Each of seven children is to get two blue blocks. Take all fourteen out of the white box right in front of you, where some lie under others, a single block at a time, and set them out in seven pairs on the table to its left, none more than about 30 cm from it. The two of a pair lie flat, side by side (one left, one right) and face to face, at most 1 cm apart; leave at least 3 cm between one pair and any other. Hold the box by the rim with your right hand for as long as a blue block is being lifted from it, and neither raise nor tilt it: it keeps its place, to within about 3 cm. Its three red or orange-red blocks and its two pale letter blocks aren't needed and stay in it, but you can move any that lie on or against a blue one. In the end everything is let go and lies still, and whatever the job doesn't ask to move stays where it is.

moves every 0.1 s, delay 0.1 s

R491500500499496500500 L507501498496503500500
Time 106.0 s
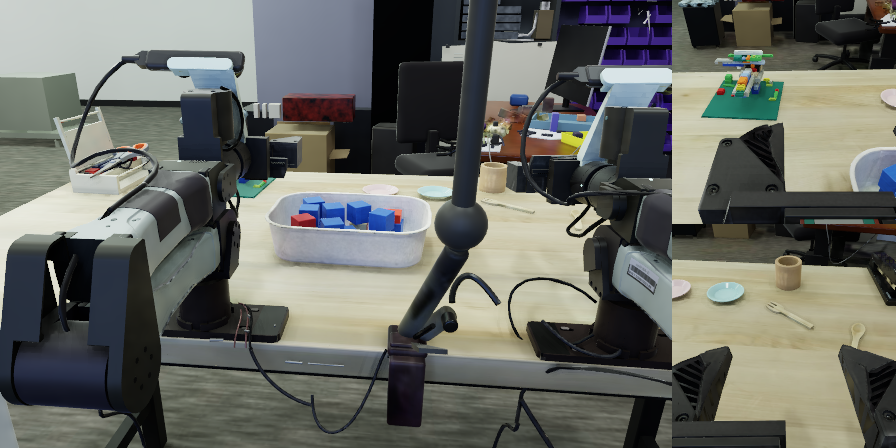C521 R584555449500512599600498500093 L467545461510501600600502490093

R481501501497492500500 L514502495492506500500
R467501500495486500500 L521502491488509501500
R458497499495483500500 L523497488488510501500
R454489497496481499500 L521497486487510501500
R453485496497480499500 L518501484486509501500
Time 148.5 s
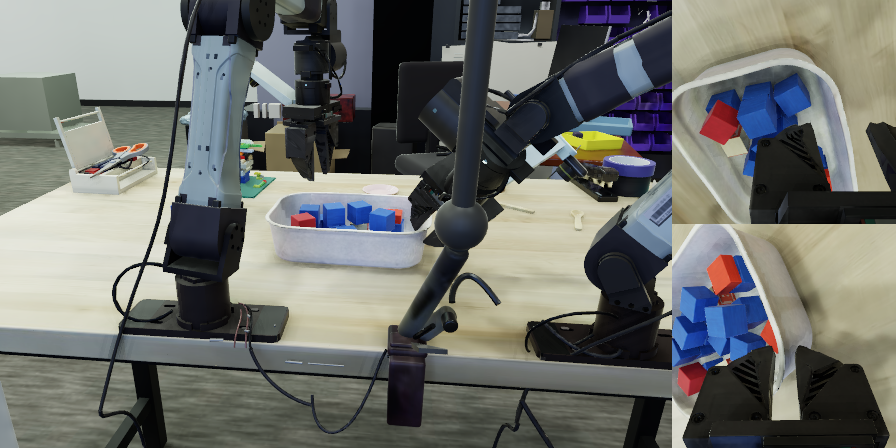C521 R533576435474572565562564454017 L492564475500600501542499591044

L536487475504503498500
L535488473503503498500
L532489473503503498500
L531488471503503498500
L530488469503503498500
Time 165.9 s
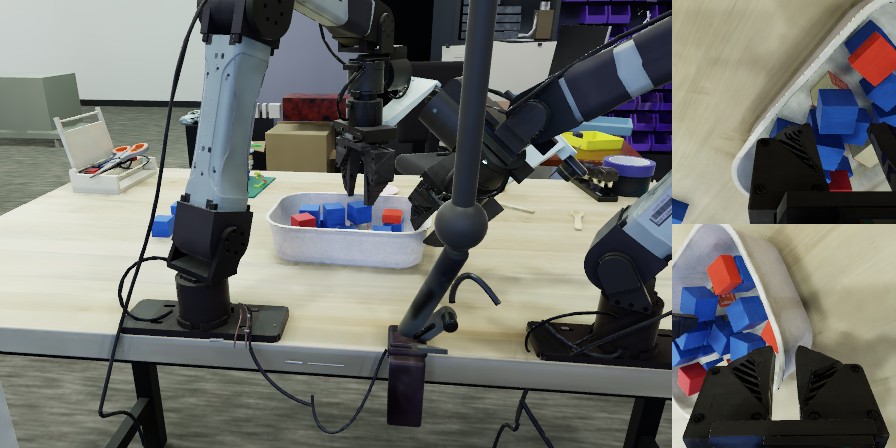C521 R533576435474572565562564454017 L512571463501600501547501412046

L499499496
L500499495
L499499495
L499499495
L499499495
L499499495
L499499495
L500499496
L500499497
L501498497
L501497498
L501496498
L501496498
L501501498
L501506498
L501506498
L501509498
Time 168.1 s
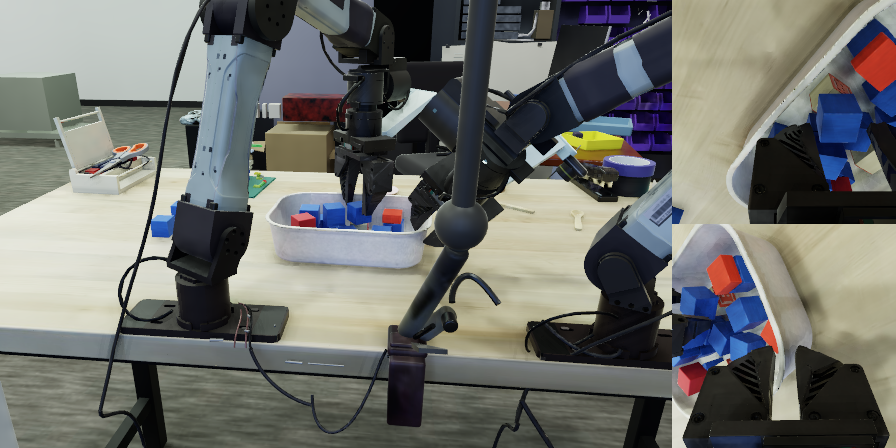C521 R533576435474572565562564454017 L512575462499600499547500412046

L502508500
L502505500
L502503500
L502502499
L502501499
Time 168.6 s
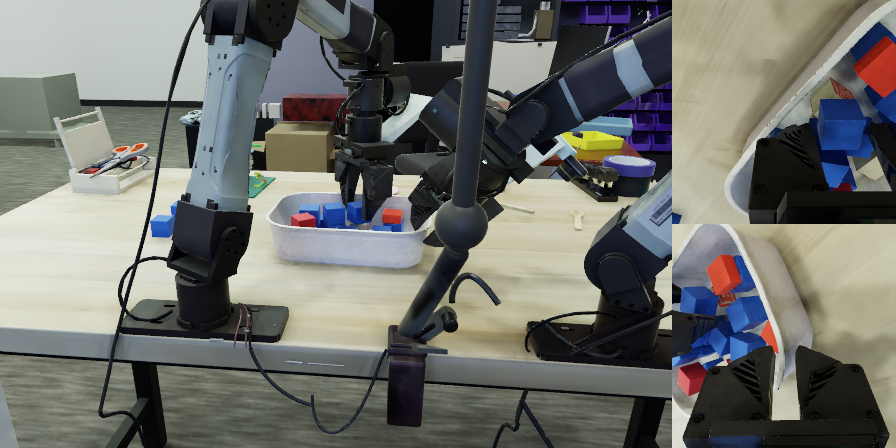C521 R533576435474572565562564454017 L512577462499600499547500412046

L501501499
L501501498
L501501499
L501501498
L501501498
L501501498
L501501498
L501501498
L501501498
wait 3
L501500500500500500472
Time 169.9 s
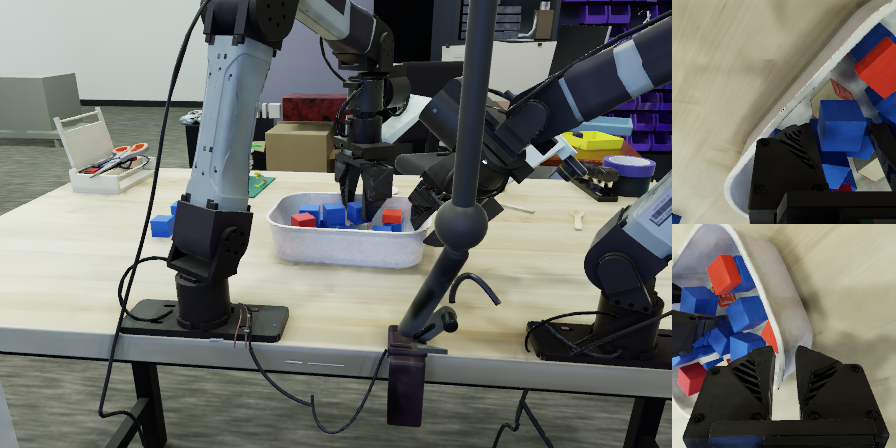C521 R533576435474572565562564454017 L512577462499600499547500412046

L501500500500500500472
L500500500500500500485
L500500501500500500489
L500500500500500500489
L501500500500500500489
L501485501501500499490
L501471502501500498490
L502456502502500498490
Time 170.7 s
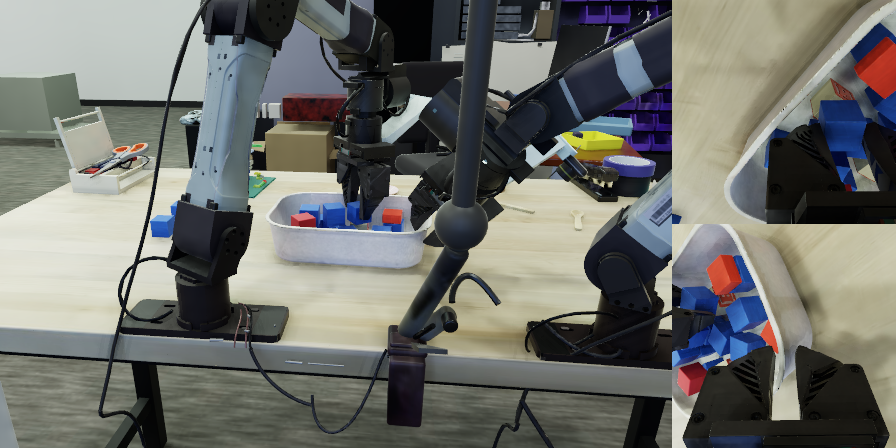C521 R533576435474572565562564454017 L512577462499600499547500412029

L503446502503500497490
L497449500502495497490
L488455497501489498490
L480463498501482498490
L473467503502476498490
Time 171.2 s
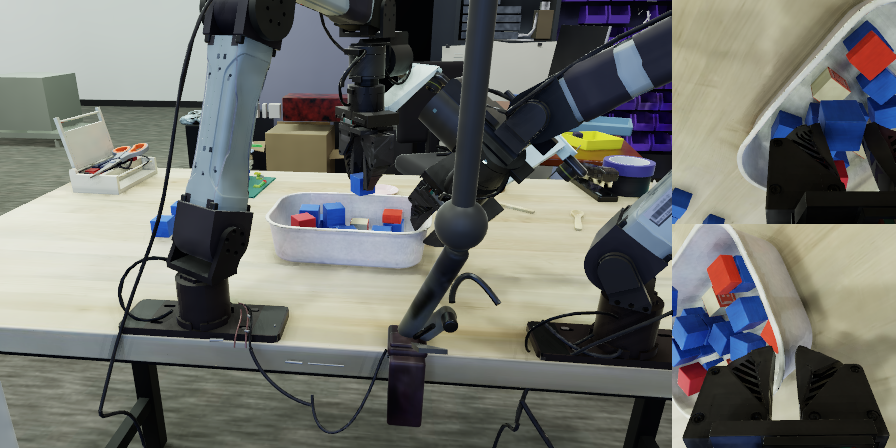C521 R533576435474572565562564454017 L512564464501600501550500414029

L469476506502473498490
L469483506502472498490
L470487506501472499490
L470490504501473499490
L471491505501473499490
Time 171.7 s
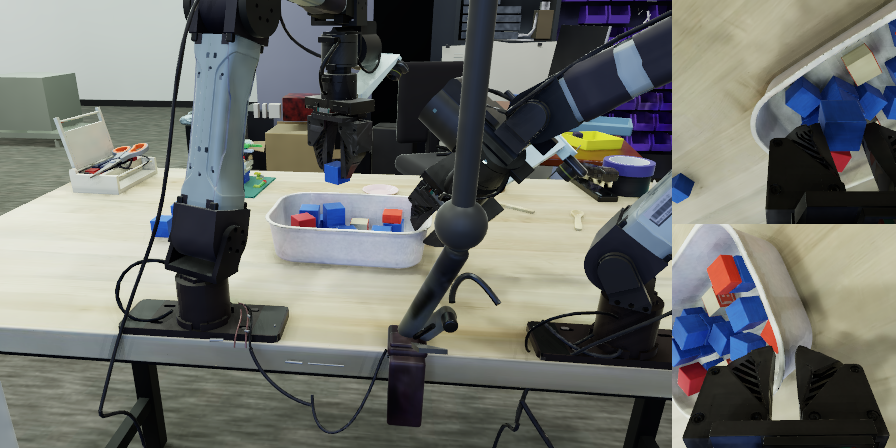C521 R533576435474572565562564454017 L500561468500600500577500436029

L471490505502472499490
L472488506503472498490
L473487506504472498490
L473487506504472498490
L473488506504472498490
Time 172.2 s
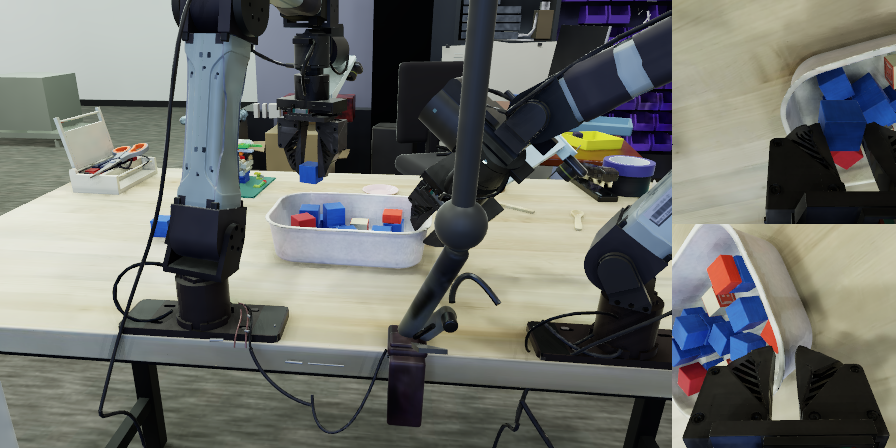C521 R533576435474572565562564454017 L490562470500600499593500463029

L473489506504472498490
L473489505504472498490
L473488505505472499490
L473488504505472499490
L473488503505472499490
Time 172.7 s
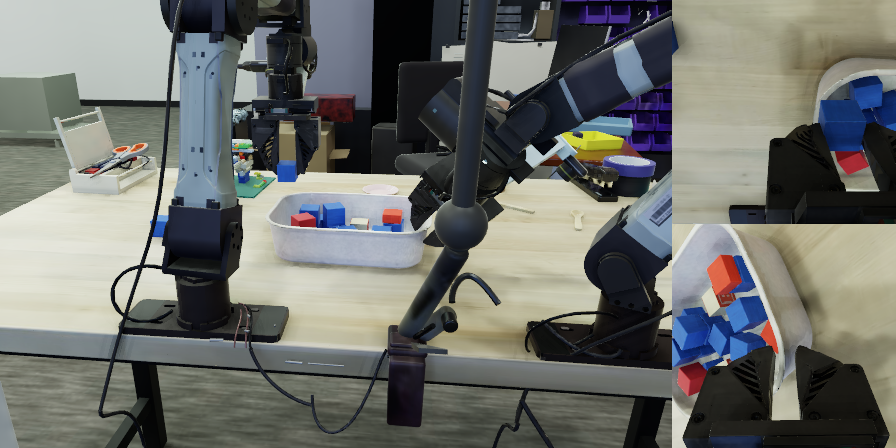C521 R533576435474572565562564454017 L479562472501600500600499496029

L472488503505472499490
L472489502505472499490
L472489501505472499490
L472489500504472499490
L472489499504472500490
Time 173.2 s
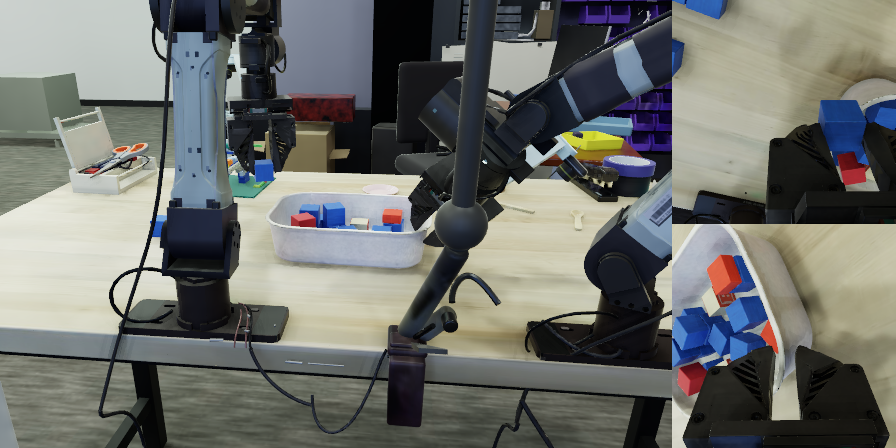C521 R533576435474572565562564454017 L468562473501600501596499529029

L472490498504472500490
L473491496504472500490
L472491496504472500490
L472491496504472500490
L473491495504472500490
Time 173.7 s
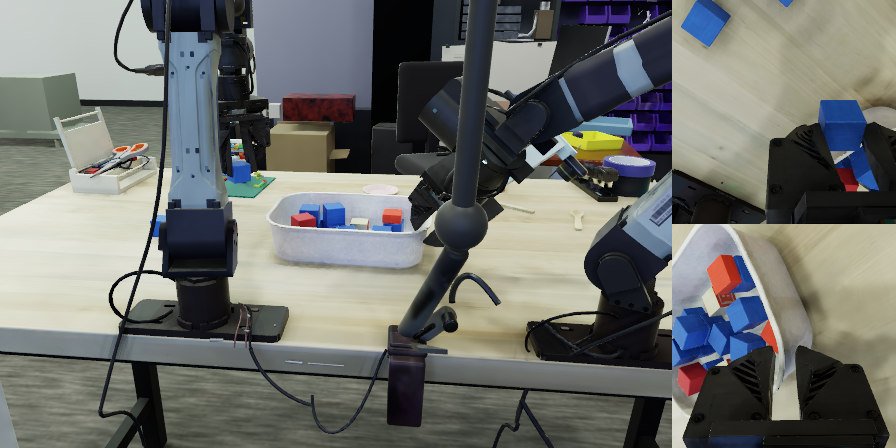C521 R533576435474572565562564454017 L457562472500600501580499560029

L474492494504472501490
L474493493504472501490
L474494493504472501490
L474495493504472501490
L474496493504472501490
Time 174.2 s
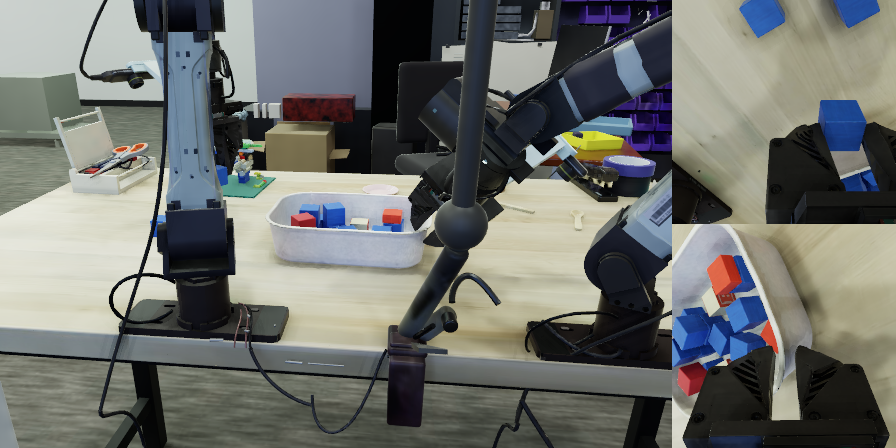C521 R533576435474572565562564454017 L446564469500600501556499583029

L475498492504472501490
L476499492504472501490
L479503493504472501490
L482506495504472502490
L488517498503478501490
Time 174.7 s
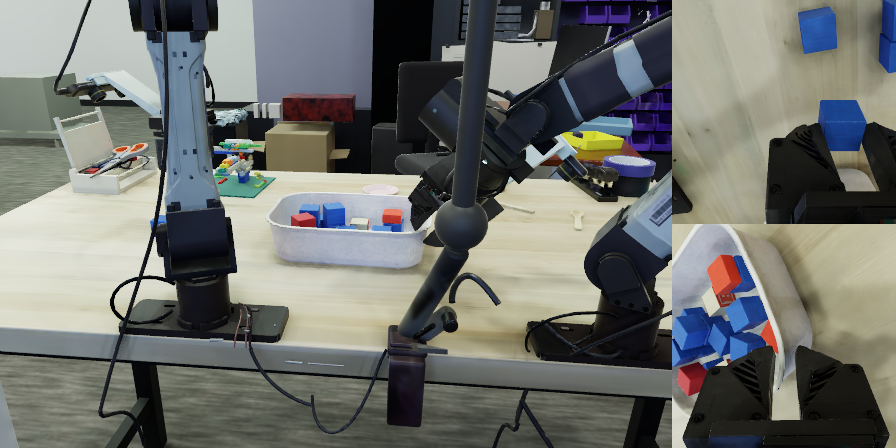C521 R533576435474572565562564454017 L438568465500600500525500597029

L492523501502485501490
L494517503503491502490
L495517504502494501490
L495518504501496501490
L495519503
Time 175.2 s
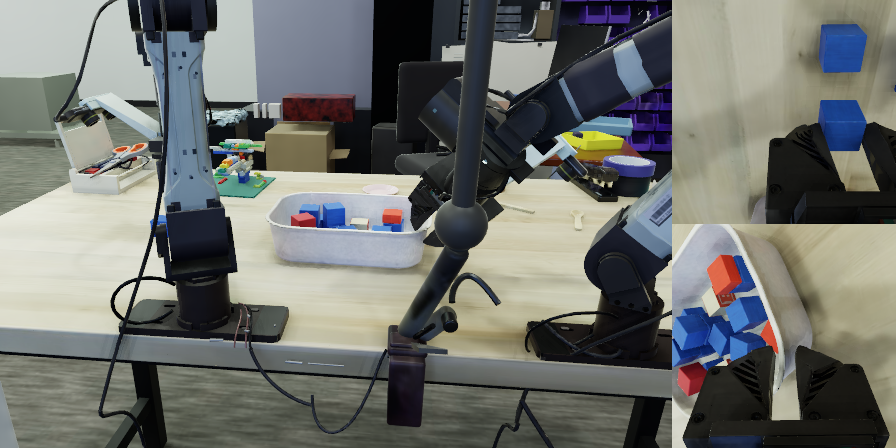C521 R533576435474572565562564454017 L436577465500600501511499599029

L495518501499498501490
L495511501
L493507501
L491505501500499501490
L490506500
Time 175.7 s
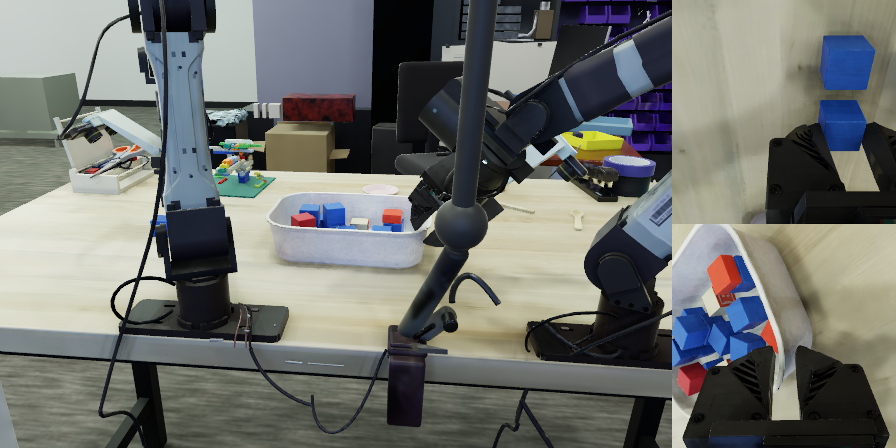C521 R533576435474572565562564454017 L436582465500600500510500599029

L490506499500500501490
L492504499
L493503499
L492503499
L493503498
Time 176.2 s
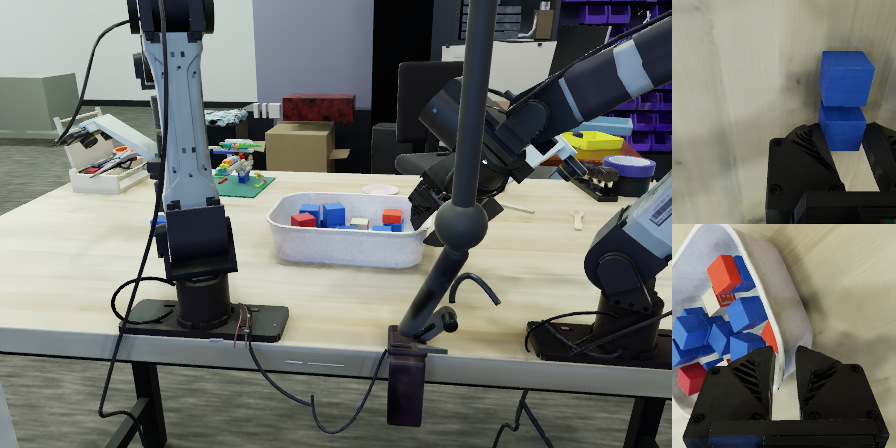C521 R533576435474572565562564454017 L434585466500600501510499600029

L495502497
L496501497
L497500497
L497500497
L497500497
L497500497
L497500497
L497500497
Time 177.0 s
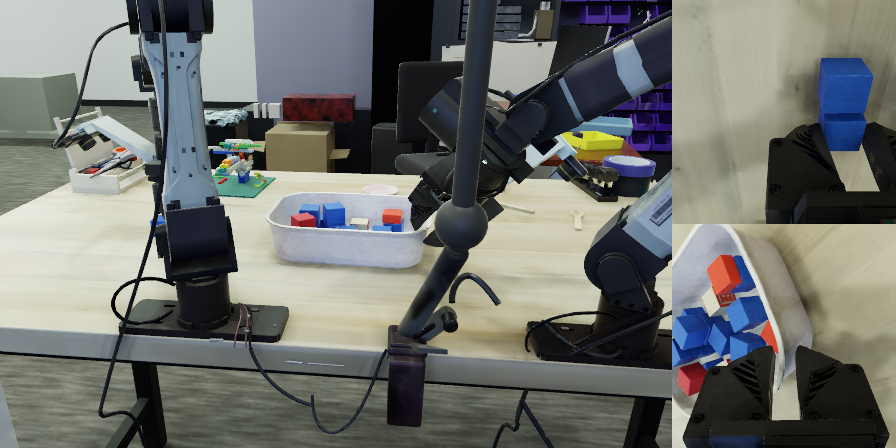C521 R533576435474572565562564454017 L433585466500600501510499600029

L498499497
L498499497
L499499498
L499499498
L499499498
L499499498
L499499498
L499499498
L499499498
L499499498
hold
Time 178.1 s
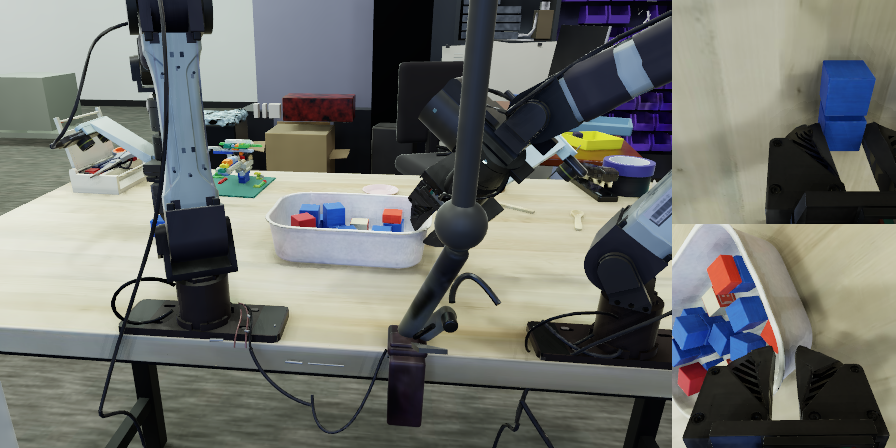C521 R533576435474572565562564454017 L432585465500600500510500599029

hold
hold
hold
L499499500500501500525
L500499500500500500525
L500499500500500500518
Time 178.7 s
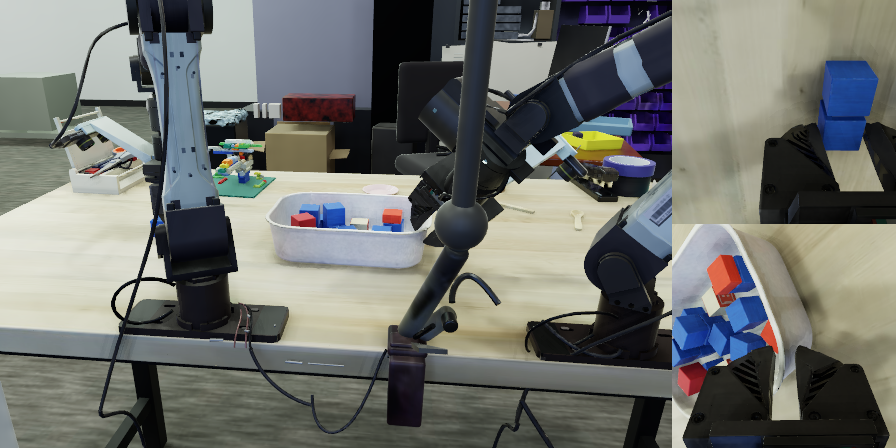C521 R533576435474572565562564454017 L432585465500600500510500599044

hold
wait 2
L500482504502500501500
L500464507504500502500
L505455509505502502500
L512451511506504502500
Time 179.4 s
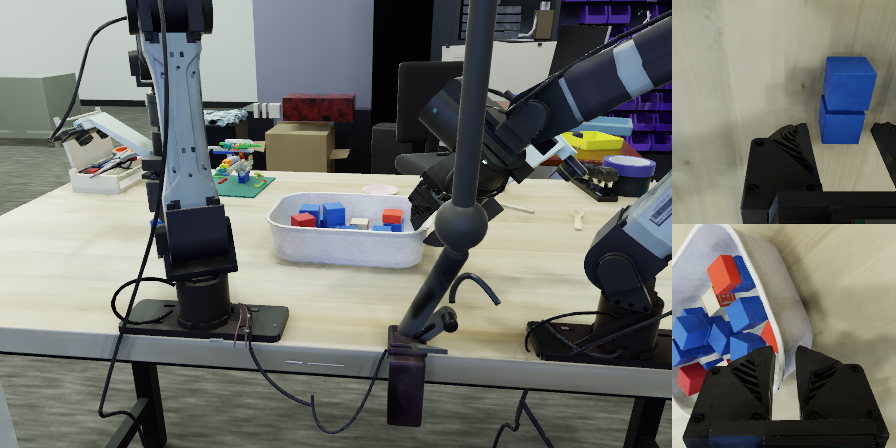C521 R533576435474572565562564454017 L431580466500600500510500599053

L516459505504512502492
L519467502502519501492
L518473501501524501495
L517474502502526501500
L518474505503527501500
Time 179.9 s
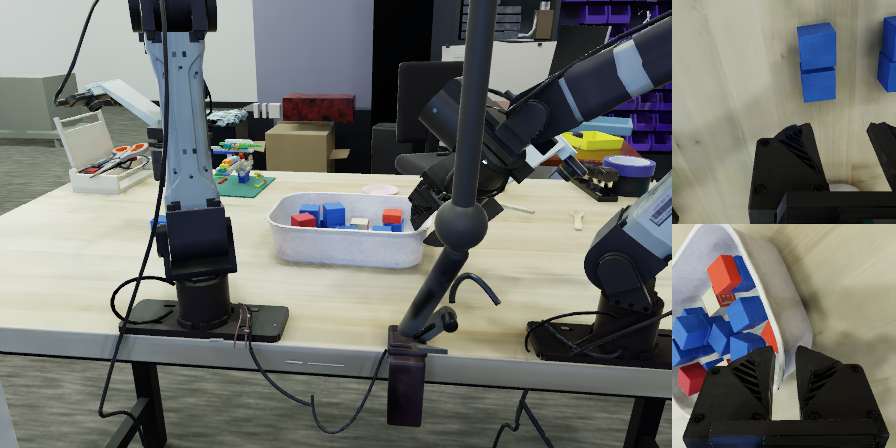C521 R533576435474572565562564454017 L437570467499600501530499595046

L519475506503528501500
L521476506504528501500
L522478506504529501500
L523481505504528501500
L523481506504528501500
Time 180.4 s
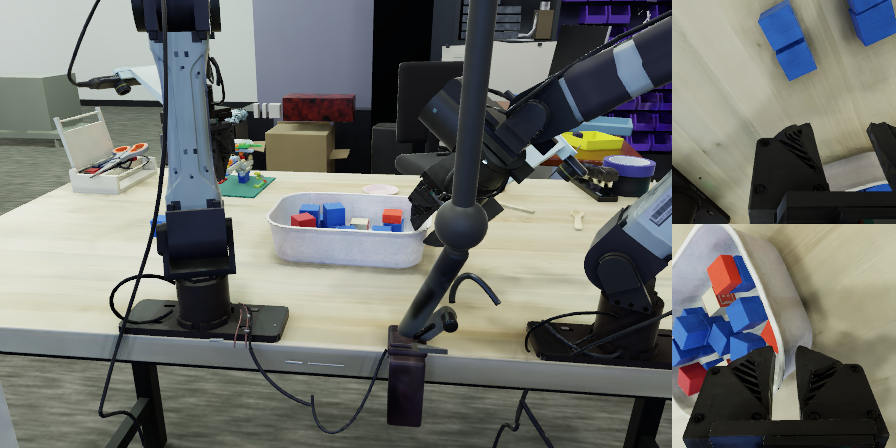C521 R533576435474572565562564454017 L444566469500600501557499582046

L524482506504528501500
L523482506505528501500
L524483506505528501500
L523484505505528501500
L524484506505528501500
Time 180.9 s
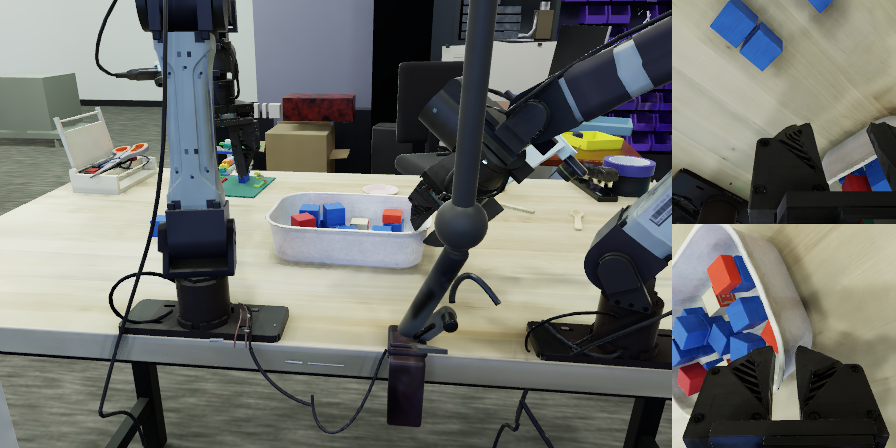C521 R533576435474572565562564454017 L453564469500600500581500558046

L524485506506528500500
L524485505506528500500
L525486505506528500500
L525486504506528500500
L526487504506528499500
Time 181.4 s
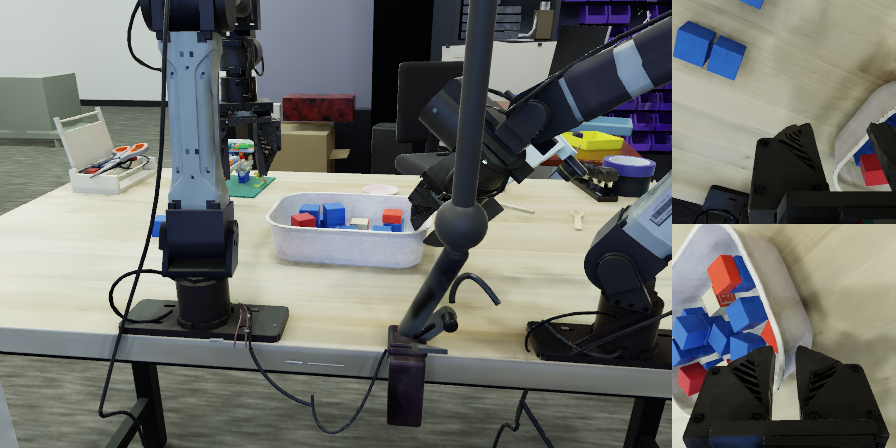C521 R533576435474572565562564454017 L462563469500600500596501528046

L525487504506527499500
L525487504506527499500
L526488503506528499500
L527488502506528499500
L527488502506528498500
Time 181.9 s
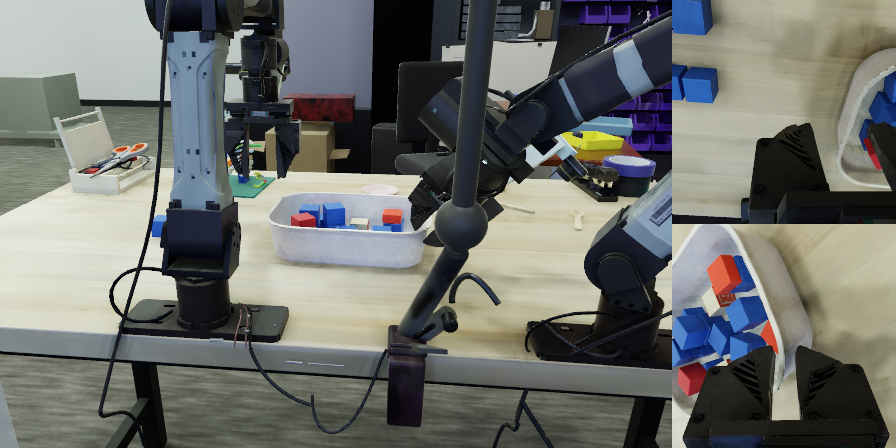C521 R533576435474572565562564454017 L471562468499600499600501491046

L526488501505528498500
L526489500505528498500
L527489500505528498500
L527489499505528497500
L527489499505528497500
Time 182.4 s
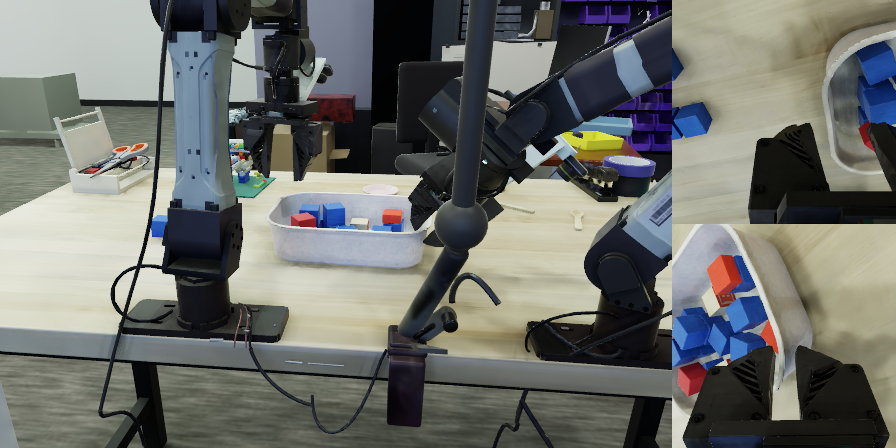C521 R533576435474572565562564454017 L480562466499600499591500458046

L527489498505527497500
L527490497505528497500
L527490496505528497500
L527490495505528497500
L527490494505527496500
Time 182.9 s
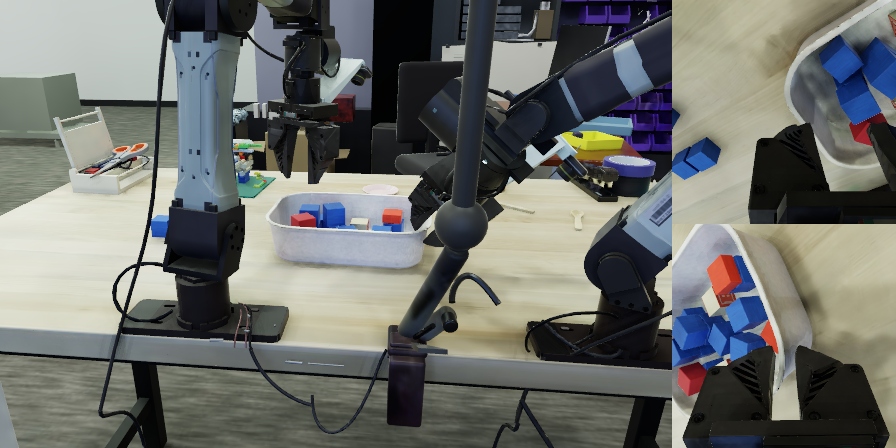C521 R533576435474572565562564454017 L488562463499600499572500430046

L527491494504527496500
L526491493504527496500
L527492492504528496500
L527492491504528496500
L527493490503528496500
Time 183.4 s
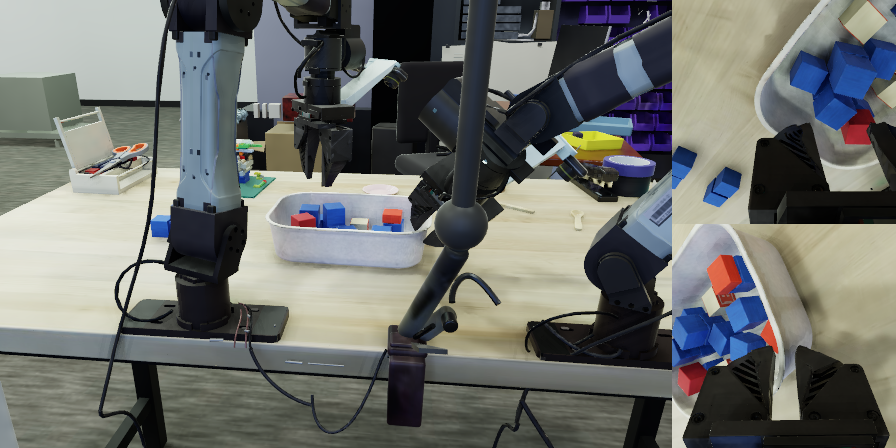C521 R533576435474572565562564454017 L495562460498600499548500412046

L524499492504522495500
L521505494504516495500
L516505497504510495500
L512505502503505495500
L510504506503502495500
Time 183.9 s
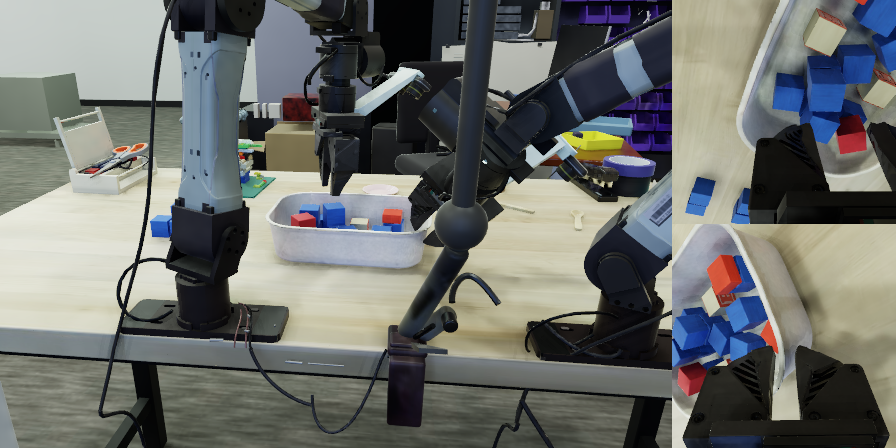C521 R533576435474572565562564454017 L500565456498600499527500404046

L508506506502501496500
L507508504501501497500
L506509504500500497500
L505511504
L504512504499499498500
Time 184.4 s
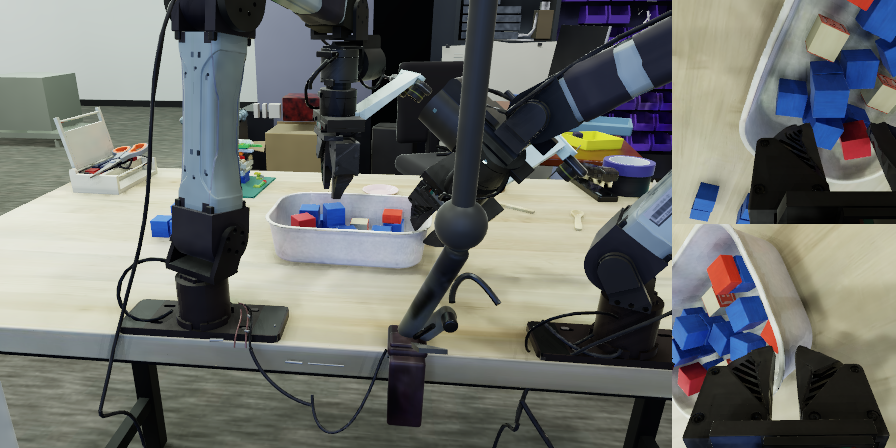C521 R533576435474572565562564454017 L501566457498600500526501404046

L505511504
L506508504
L507505503500500497500
L506504502500500496500
L506503502500500496500
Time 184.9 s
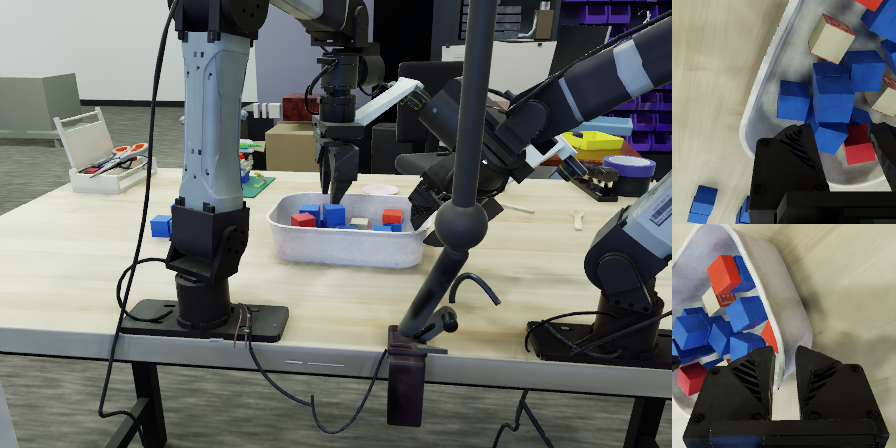C521 R533576435474572565562564454017 L500568457497600499527500404046

L507503502500500496500
L507503502500500496500
L508503501500500496500
L508503502501500496500
L508503501501500496500
L508503501500500496500
L508502501500500496500
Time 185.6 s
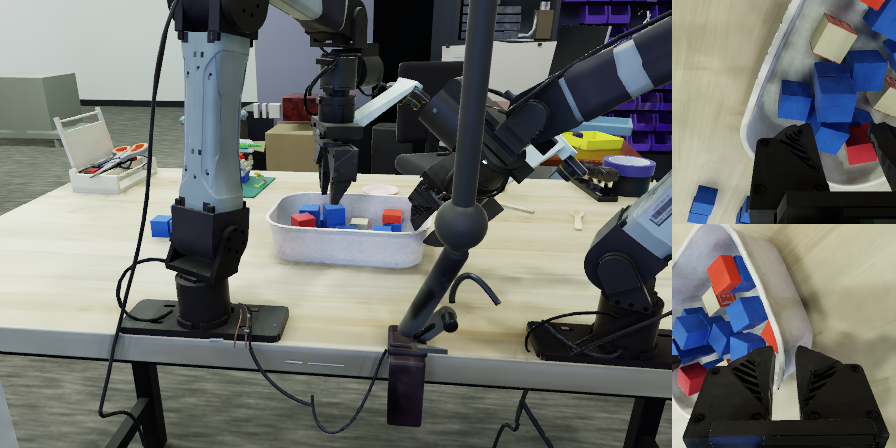C521 R533576435474572565562564454017 L500569458497600499527500404046

L508502502501500496500
L508502502500500496500
L508502502500500496500
L508502502500500496500
L508502502500500496500
L508502502500500496500
L508502501500500497500
L506502500
L505501500
L504500499
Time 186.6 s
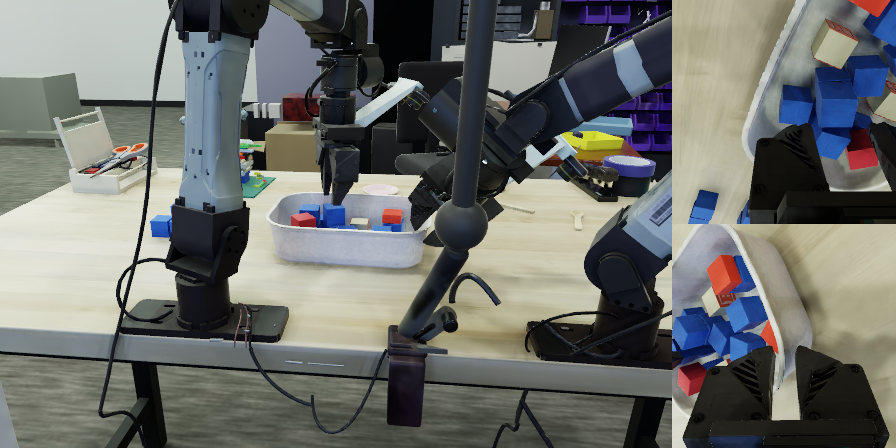C521 R533576435474572565562564454017 L501569458498600499527500404046

L504500499
L503500499
L503505498
L502510498
L501510497
L502510498
L503509500
L503509500
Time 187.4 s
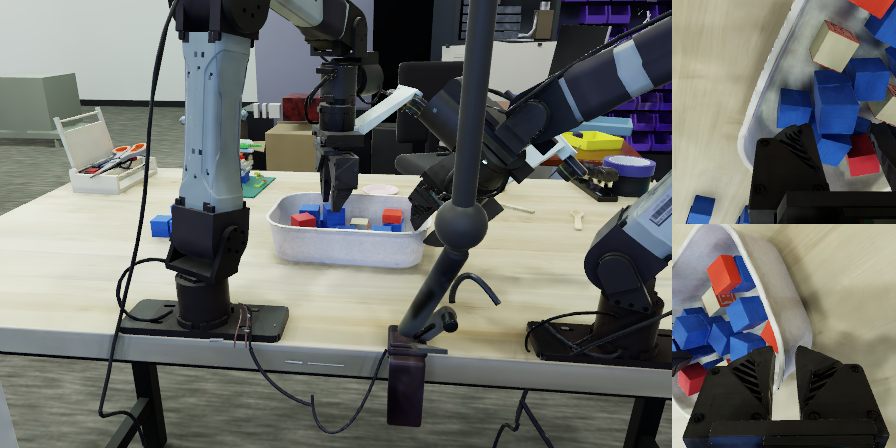C521 R533576435474572565562564454017 L500573458498600499527499404046

L503510500
L503510500
L503507500
L503507499
L503506499
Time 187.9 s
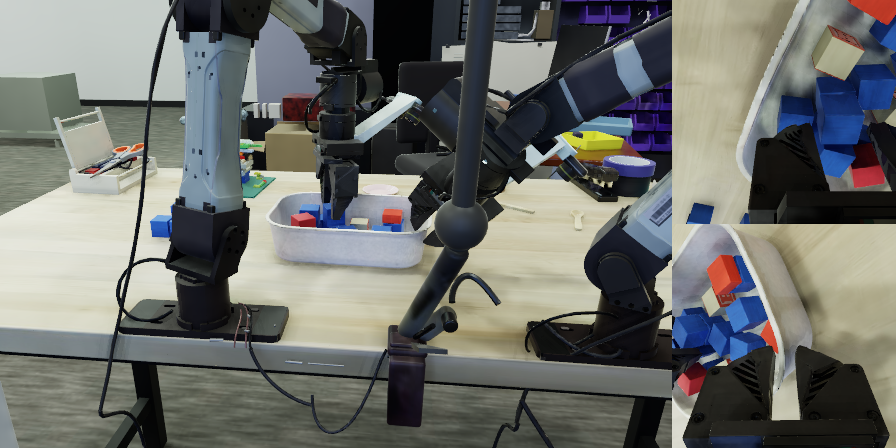C521 R533576435474572565562564454017 L500575458498600499527500404046

L502505499
L502504499
L502502499
L502502498
L502502498
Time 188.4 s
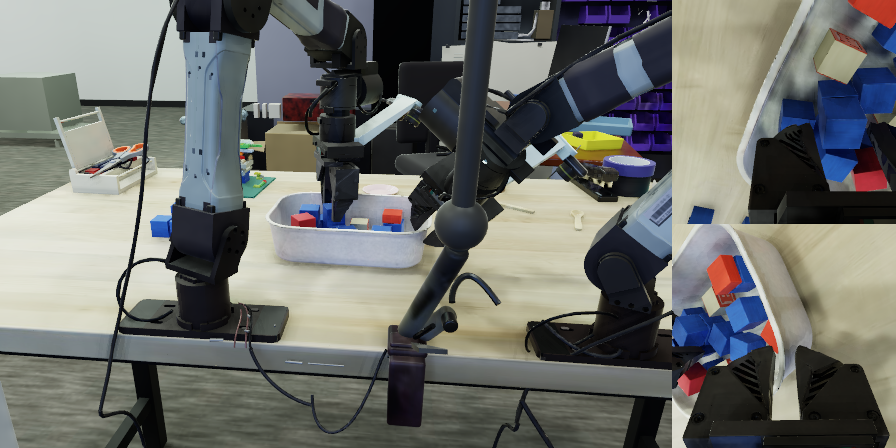C521 R533576435474572565562564454017 L501576458499600500527500404046

L502502498
L501502498
L501502498
L502502498
L502502498
L502502498
L502502498
L502501498
L501501498
L501501498
L500501498
L500501498500501499472
L500501499500501499472
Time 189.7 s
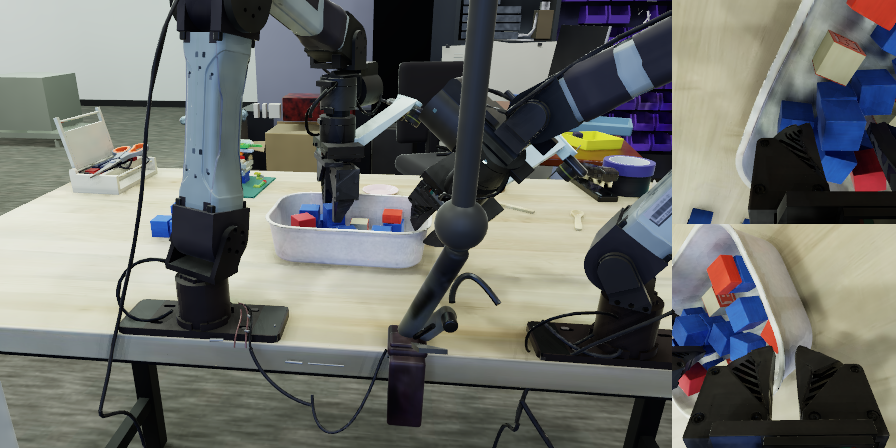C521 R533576435474572565562564454017 L501577458499600499527499404039

L501500499500501499485
L501499499500500499489
L501499499500500499489
L501499499500500499489
L501485500501500499490
L502471501502500498490
L501455501503500498490
L500443501504500497490
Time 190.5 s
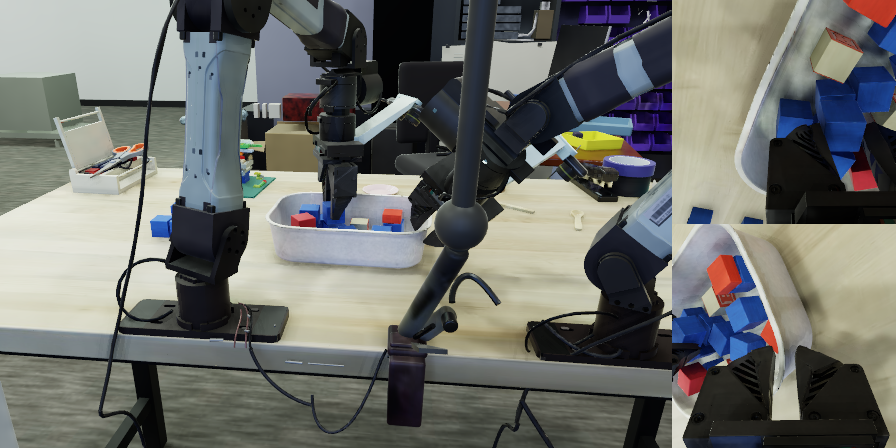C521 R533576435474572565562564454017 L501575458499600499527499404029

L485441503504492497490
L468444504503484498490
L455458505502480499490
L453472505501479500490
L461481501500483500490
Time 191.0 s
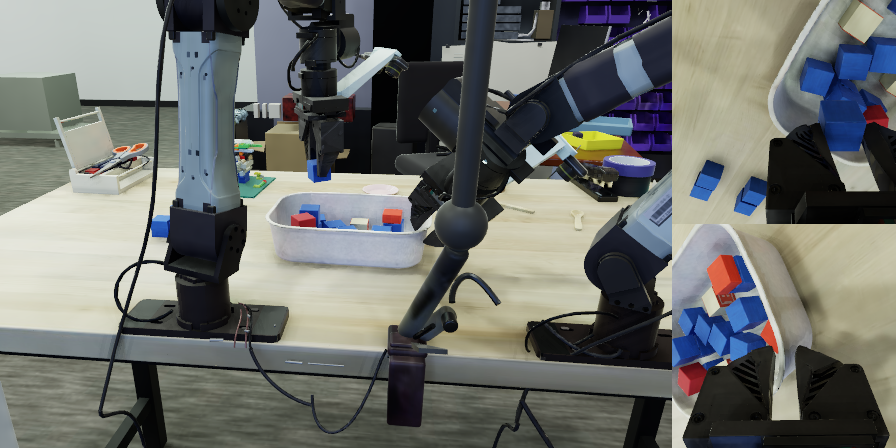C521 R533576435474572565562564454017 L490558464502600503543502410029

L463488500500484500490
L461491499500483500490
L463493498500484500490
L461493495501483500490
L460493494501482500490
